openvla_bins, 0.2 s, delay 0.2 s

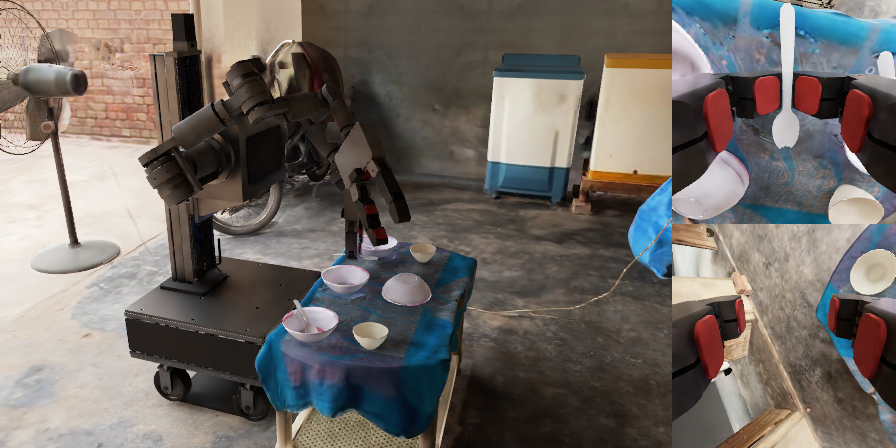R 141 14 1534, 34 87 -35, -36 47 81, 106. L 65 124 2094, 0 94 34, 25 -33 91, 2. Camera 878, 0 -94 -34

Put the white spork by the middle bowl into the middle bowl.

128 128 128 128 128 128 255 128 122 125 128 128 128 0
